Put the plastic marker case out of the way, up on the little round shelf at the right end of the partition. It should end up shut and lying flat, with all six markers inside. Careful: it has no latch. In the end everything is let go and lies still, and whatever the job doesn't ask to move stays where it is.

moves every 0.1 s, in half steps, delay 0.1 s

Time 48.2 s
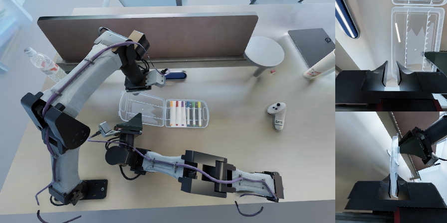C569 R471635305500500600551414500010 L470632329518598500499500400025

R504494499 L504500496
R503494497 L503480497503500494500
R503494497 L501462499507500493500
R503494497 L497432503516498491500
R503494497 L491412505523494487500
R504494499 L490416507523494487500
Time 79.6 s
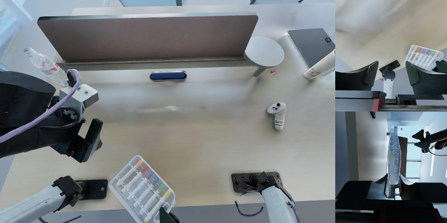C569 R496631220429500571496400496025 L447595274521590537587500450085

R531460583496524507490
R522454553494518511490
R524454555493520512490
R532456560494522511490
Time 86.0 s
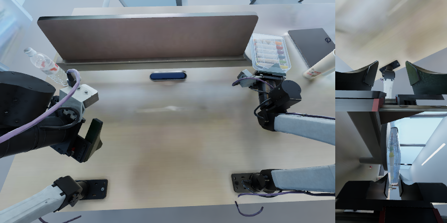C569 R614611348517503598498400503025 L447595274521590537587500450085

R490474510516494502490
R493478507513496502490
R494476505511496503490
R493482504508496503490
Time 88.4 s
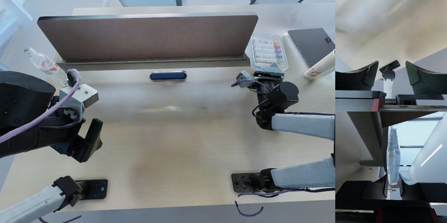C569 R613613350514501599498400501044 L447595274521590537587500450085

R497500503
R497500503
hold
hold
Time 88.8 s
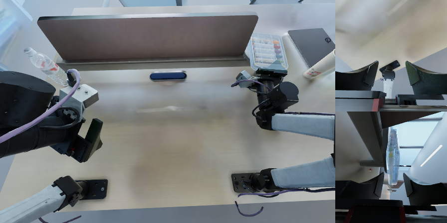C569 R613613350514501599498400501061 L447595274521590537587500450085

R494500479
R490500454
R488496429
R490474425507502502500
R489458433511502503500
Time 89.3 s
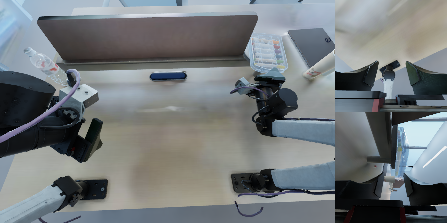C569 R613617344514506599498400506061 L447595274521590537587500450085

R490464454510502502500
R492448456507502502500
R493430454506502503500
R496440460
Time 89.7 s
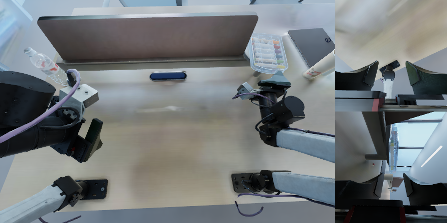C569 R611613336512503599498400503061 L447595274521590537587500450085

R499472476
R500518492489504502500
R500528494489504502500
R500516494491504503500
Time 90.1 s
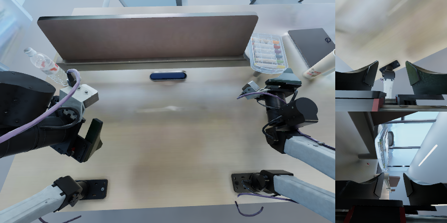C569 R610603332512498599498400498061 L447595274521590537587500450085

R500510494494504503500
R500508494497504503500
R502502493
R502500493
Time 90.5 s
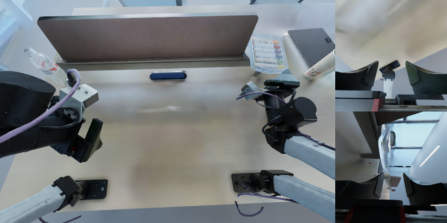C569 R610605332512501599498400501061 L447595274521590537587500450085

R502500493
R502500493
R500500494
R502500493
R503500494
R503500494
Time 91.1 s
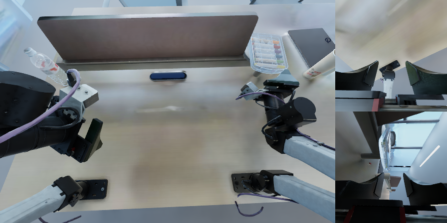C569 R610605332512501599498400501061 L447595274521590537587500450085

R503498494
R503498494
R503498494
R503498494
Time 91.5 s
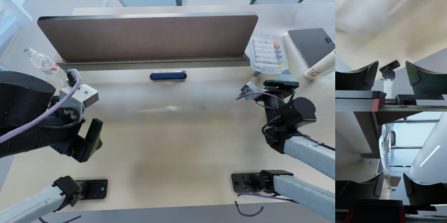C569 R610605332512501599498400501061 L447595274521590537587500450085

R502498496
R502498496
R503498494
R503498494
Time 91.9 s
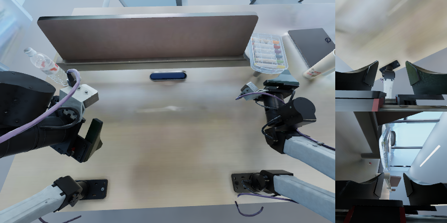C569 R610605332512501599498400501061 L447595274521590537587500450085

R502498496
R503498497
R503496497
R503496497
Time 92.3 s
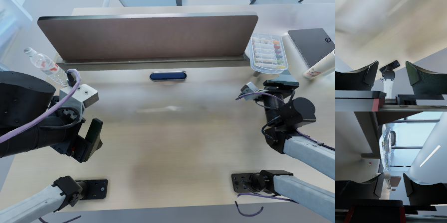C569 R610605332512501599498400501061 L447595274521590537587500450085

done
